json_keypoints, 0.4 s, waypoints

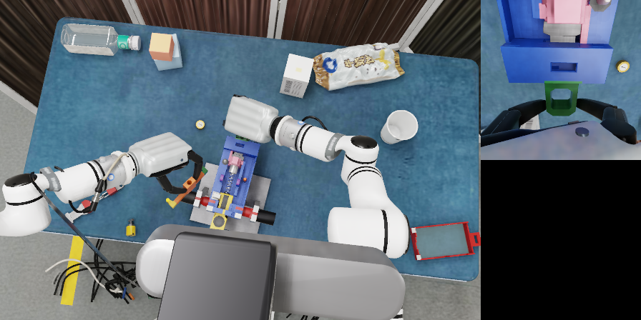R 494 5 123, 18 -1 -98, 11 99 1, 31, tips -10 74 129, -9 127 135, -15 88 81, -33 87 76, -52 92 73. L 327 102 213, -46 -49 -74, 83 -53 -16, 24, tips -7 75 137, -6 122 144, 6 89 89, 23 90 84, 42 97 82. Camera 197 -20 1105, 21 3 -98, 13 -99 0
{"right": {"points": [472.8, 6.4, 240.9, 491.4, -20.5, 122.6, 496.9, 30.6, 123.0], "thumb": [-9.8, 73.8, 129.2], "index": [-8.6, 127.5, 135.5], "middle": [-15.0, 88.0, 80.8], "ring": [-32.8, 87.3, 75.8], "little": [-51.9, 92.3, 72.8]}, "left": {"points": [381.8, 160.0, 302.3, 345.1, 89.8, 209.5, 308.3, 113.4, 216.8], "thumb": [-7.2, 74.5, 136.9], "index": [-5.5, 122.2, 143.6], "middle": [5.6, 88.9, 88.8], "ring": [23.4, 89.9, 84.1], "little": [41.9, 96.8, 81.7]}}

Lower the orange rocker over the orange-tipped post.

{"right": {"points": [468.5, 7.8, 241.1, 487.6, -12.0, 122.8, 491.8, 25.2, 123.2], "thumb": [-9.7, 73.3, 129.3], "index": [-8.5, 126.7, 135.3], "ring": [-32.8, 87.3, 75.9]}, "left": {"points": [365.3, 107.0, 312.1, 320.7, 45.8, 218.4, 304.0, 56.4, 221.6], "index": [-5.5, 122.0, 143.6]}}
